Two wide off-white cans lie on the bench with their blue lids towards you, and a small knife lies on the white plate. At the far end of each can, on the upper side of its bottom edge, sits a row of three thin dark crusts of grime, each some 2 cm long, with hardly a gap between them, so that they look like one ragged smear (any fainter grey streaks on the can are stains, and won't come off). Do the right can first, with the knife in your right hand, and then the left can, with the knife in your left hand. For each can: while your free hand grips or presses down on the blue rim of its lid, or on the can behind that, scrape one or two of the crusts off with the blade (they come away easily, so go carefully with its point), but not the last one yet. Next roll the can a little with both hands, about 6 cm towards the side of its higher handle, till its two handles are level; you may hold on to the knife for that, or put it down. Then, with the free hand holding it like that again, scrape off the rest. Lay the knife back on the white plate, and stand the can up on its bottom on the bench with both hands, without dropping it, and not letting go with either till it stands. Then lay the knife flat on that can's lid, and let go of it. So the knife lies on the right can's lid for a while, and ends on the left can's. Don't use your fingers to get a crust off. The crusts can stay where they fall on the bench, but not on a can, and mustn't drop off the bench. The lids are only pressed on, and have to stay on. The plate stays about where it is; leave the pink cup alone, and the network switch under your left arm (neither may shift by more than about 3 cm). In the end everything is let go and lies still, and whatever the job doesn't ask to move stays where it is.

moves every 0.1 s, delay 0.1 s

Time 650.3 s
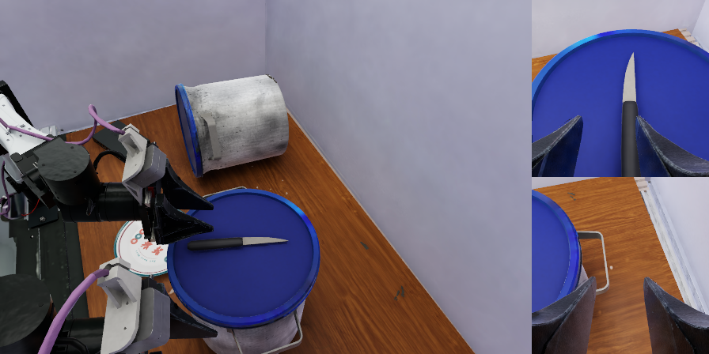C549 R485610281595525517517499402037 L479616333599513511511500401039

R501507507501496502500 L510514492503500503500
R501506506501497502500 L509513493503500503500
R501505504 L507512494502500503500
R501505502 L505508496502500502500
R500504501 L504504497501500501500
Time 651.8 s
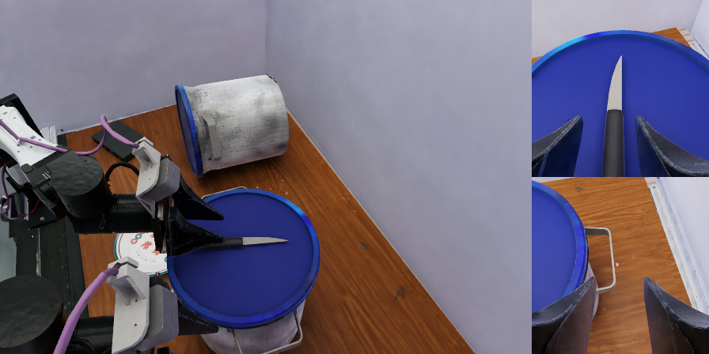C549 R485612283594527520521500402037 L483619329598515511511501401039

hold
L500498500
L500498500
L500498500
L500498500
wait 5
L507512499500501499500
L515525498
L515527497
L514534496
L513535499
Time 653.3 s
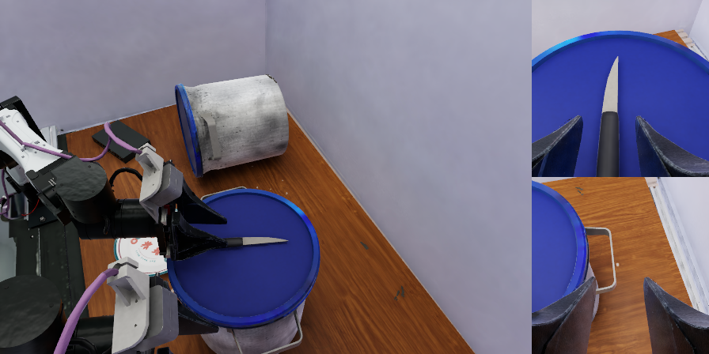C549 R485612283594527520521500402037 L484621328599513511511501401039

L509528501
L506522501
L504515500
L503509500
L502505500499502500460
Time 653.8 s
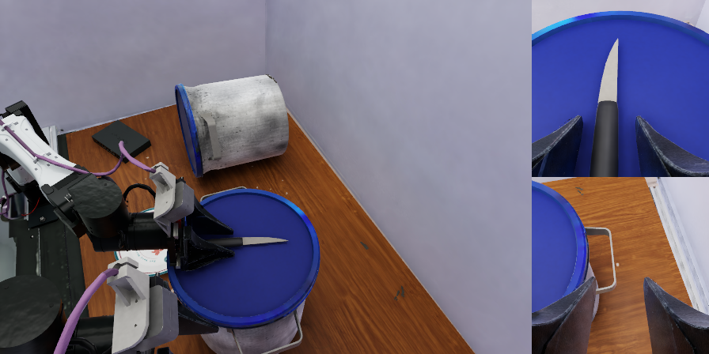C549 R485612283594527520521500402037 L486628328598514512512502401039

L502505500499502501460
R501501501500500499464 L502505500499502501474
R503501503500500500464 L502505500499502501483
R501502518501496500476 L500502502500502501483
R499501532502493499500 L499498503499501501483
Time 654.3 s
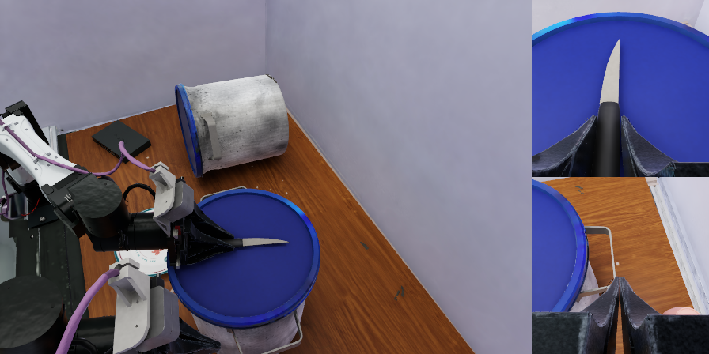C549 R485612283594528520521501402000 L486628328598513511511502401017

R498501543503490499500 L498495504
R498500545503489499500 L493487509
R498499544503490499500 L489479514500501501490
R498498543503490498500 L485472518500502502490
R497496545504490498500 L482466526
